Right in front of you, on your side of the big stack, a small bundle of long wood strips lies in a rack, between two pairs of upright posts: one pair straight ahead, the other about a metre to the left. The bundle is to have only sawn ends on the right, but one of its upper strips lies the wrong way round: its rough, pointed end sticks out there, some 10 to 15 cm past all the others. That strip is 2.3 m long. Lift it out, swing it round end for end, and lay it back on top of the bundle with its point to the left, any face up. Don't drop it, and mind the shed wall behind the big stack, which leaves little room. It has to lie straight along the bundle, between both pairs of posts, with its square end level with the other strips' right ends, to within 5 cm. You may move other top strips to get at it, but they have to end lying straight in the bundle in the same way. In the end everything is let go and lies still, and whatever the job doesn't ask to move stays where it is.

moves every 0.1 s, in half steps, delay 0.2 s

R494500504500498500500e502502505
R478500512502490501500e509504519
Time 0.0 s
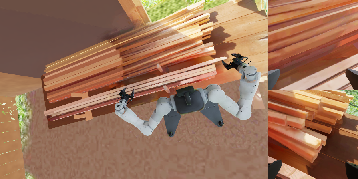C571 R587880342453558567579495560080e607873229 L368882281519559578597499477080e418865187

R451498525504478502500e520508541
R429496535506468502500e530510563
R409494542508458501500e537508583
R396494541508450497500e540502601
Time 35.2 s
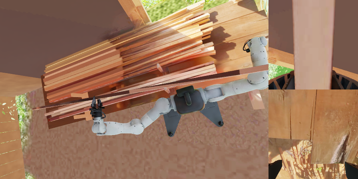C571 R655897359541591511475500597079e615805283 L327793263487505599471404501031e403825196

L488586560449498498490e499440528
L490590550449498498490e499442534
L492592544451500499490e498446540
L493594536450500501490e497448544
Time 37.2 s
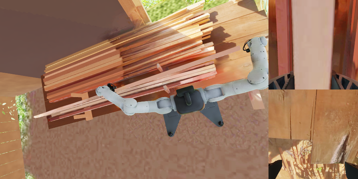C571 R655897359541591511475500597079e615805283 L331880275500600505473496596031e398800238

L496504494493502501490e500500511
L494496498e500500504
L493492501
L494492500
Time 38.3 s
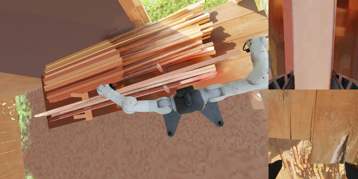C571 R655897359541591511475500597079e615805283 L331882274501600500474501597031e398801241

L496492500
L496494500
L496494500
L496496500
L496496500
L496496500
L497496501
L498496499
L497496501
L497496501
L497496501
L497496501
L497496501
L497496501
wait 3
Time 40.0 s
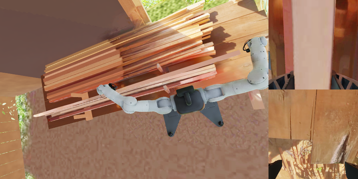C571 R655897359541591511475500597079e615805283 L331881274500600500474500597031e398801241

hold
L496514498e497506503
L489552495e489518511
L484598482e481536520
L484628465e477548523
L490630452e476552520
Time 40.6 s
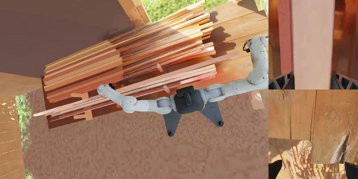C571 R655897359541591511475500597079e615805283 L328890274499600502475498597031e396804243

L493610449e481546514
L497574460e488530508
L501534477e494514504
L501508492
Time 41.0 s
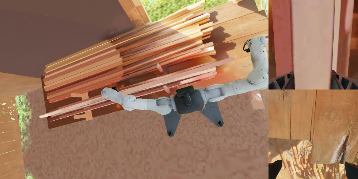C571 R655897359541591511475500597079e615805283 L326911267500600500475500597031e393812246

L500502496
hold
hold
L491506496498500504490e498504499
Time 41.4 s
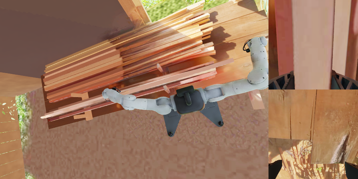C571 R655897359541591511475500597079e615805283 L326912266500600500475500597031e392814246

L466516492495500513490e494516500
L434524486492500525490e490530498
L406526480489498537490e486540496
L392522472489498543490e487544495
L387512470490500546490e489546491
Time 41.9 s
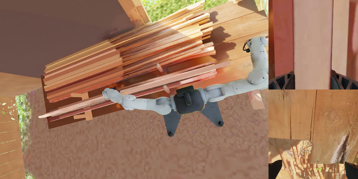C571 R655897359541591511475500597079e615805283 L314916263483598494475502597031e391818246

L393502466490500544490e489542489
L413494470493500536490e491536490
L446492479497498523490e495522491
L475496487498498510490e497512497
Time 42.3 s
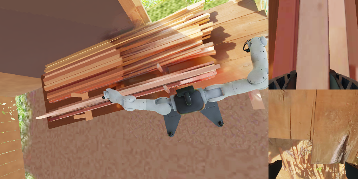C571 R655897359541591511475500597079e615805283 L293917258455589488476500597031e389825244

L492498494
L496498494
L496498494
L498500495
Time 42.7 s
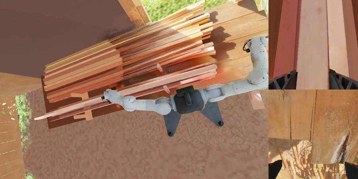C571 R655897359541591511475500597079e615805283 L291916257452587488475500597031e388827244

L498500495
L498500495
L496500494
L496500494
L498500495
L497498497
hold
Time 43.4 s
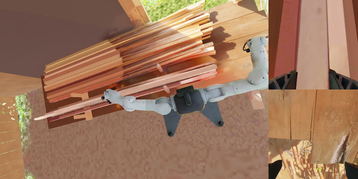C571 R655897359541591511475500597079e615805283 L290916257452587488475500597031e388827244

L497500497
L497500497
hold
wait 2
L499508497e501504509
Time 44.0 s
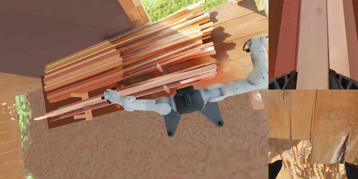C571 R655897359541591511475500597079e615805283 L290916257452587487475500597031e388827245

L499526497e502512527
L500530496e501516533
L499516493e500510520
L499504493
L500500496
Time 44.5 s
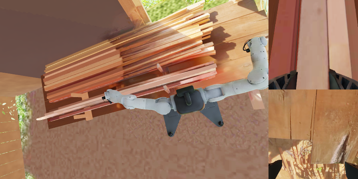C571 R655897359541591511475500597079e615805283 L290920257451587488474499597031e389828248

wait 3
L501502498500500500530
L500500500500500500530
L502502501501500498525
L505506498499500497506
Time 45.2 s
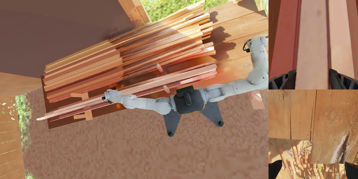C571 R655897359541591511475500597079e615805283 L289920257450586487475499597054e389829248

L508508497
L508510497
L508510497
L508510497
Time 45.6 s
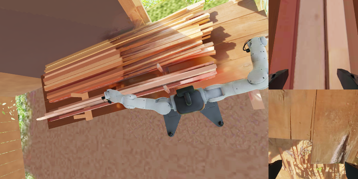C571 R655897359541591511475500597079e615805283 L289919257450586488475499597059e389829249

L507508499
L507508499
L505506498
L505504498
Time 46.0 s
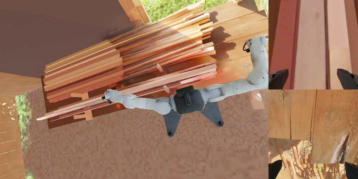C571 R655897359541591511475500597079e615805283 L289920257451586487475500597059e389829249

L503502497
L502502496
L502502496
L502502496
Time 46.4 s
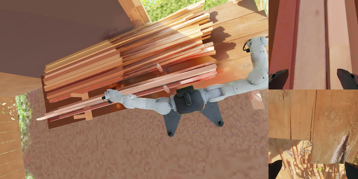C571 R655897359541591511475500597079e615805283 L290920257451586487475500597059e389828248

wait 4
L503496499e500496496
L507482503e502480490
L514466508e505464483
L520456510e506454474
L521454513e509452469
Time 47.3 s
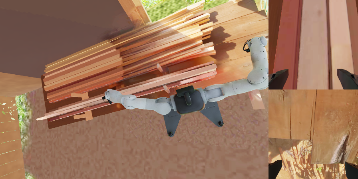C571 R655897359541591511475500597079e615805283 L292917256451586486474501597059e389825246

L519460512e508462471
L513472510e507474479
L506486507e502488490
L501494503
